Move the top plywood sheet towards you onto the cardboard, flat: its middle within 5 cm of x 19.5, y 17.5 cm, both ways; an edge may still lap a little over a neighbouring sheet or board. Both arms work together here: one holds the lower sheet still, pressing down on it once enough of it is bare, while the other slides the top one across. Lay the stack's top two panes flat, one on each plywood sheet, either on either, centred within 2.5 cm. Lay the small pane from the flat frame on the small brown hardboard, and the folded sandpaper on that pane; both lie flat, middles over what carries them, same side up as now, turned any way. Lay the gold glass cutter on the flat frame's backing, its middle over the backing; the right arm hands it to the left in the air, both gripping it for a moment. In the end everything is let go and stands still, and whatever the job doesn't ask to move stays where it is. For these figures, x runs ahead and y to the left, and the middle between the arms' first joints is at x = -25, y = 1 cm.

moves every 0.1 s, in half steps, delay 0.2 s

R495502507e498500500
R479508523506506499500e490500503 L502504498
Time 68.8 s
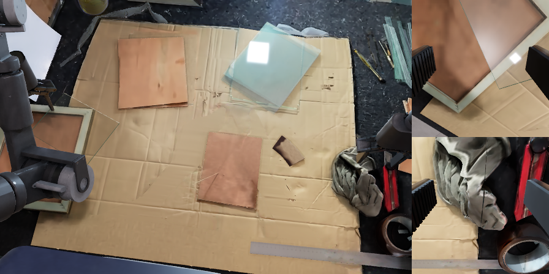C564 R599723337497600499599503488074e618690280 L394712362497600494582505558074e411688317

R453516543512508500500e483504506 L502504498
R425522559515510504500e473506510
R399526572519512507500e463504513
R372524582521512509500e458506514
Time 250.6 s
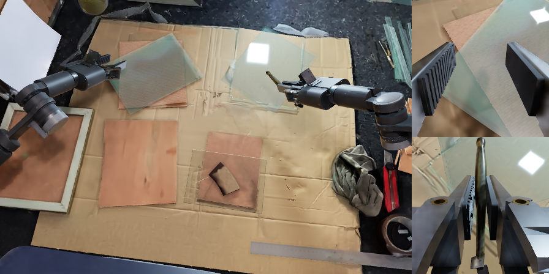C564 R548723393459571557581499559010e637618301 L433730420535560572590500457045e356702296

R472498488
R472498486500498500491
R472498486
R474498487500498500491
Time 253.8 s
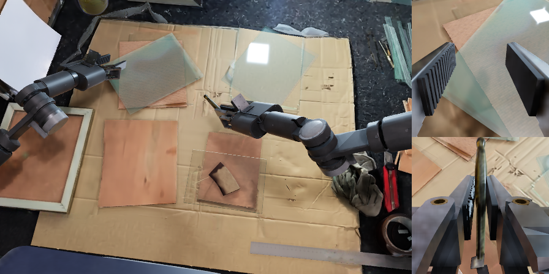C564 R506720372454571554576500565010e613615313 L433730420535560572590500457045e356702296

R485498492
R483498490500498500491
R481498491e478486505
R483498492e478486505
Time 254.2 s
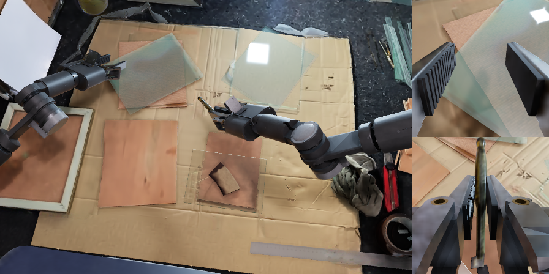C564 R502719370454571554576500565010e610615314 L433730420535560572590500457045e356702296

R485498492
R485500492
R487500492
R489498493
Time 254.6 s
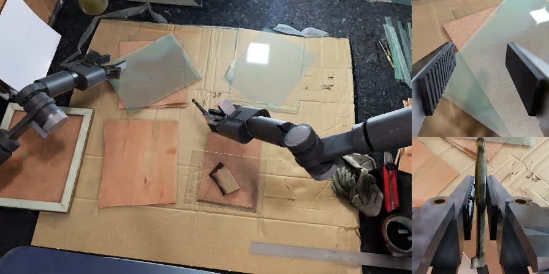C564 R499719369454571553575500566010e606613315 L433730420535560572590500457045e356702296

R489498495500498500491
R489500495e486486502
R491500495e484486502
R494498497
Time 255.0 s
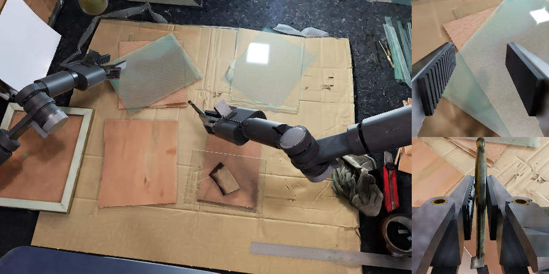C564 R496719367453571553575500566010e604613316 L433730420535560572590500457045e356702296

R494498497
R496500499
R496500499
R495500497
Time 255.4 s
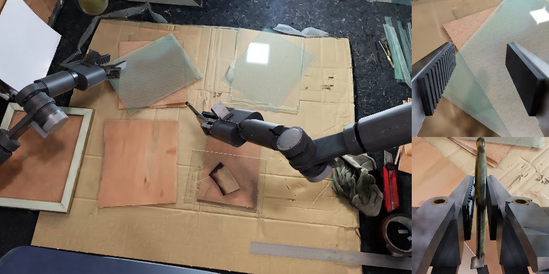C564 R495718367453571553575500566010e602612316 L433730420535560572590500457045e356702296

R494498497
R496500499e488486500
R496500499e488486500
R496498499
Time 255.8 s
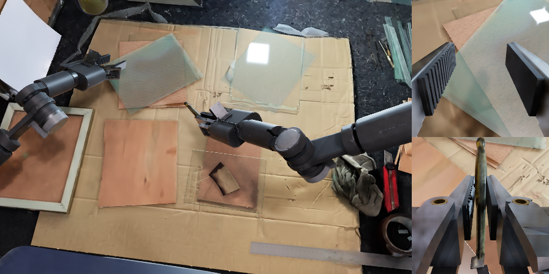C564 R494718366453571553575500566010e601611316 L433730420535560572590500457045e356702296

R495500497
R495500497
R496500499
R496500499500498500491
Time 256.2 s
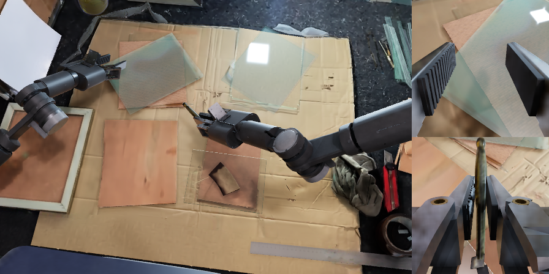C564 R493718366453571553575500566010e599610316 L433730420535560572590500457045e356702296

R496500499
Re490488499
Re490488499
hold
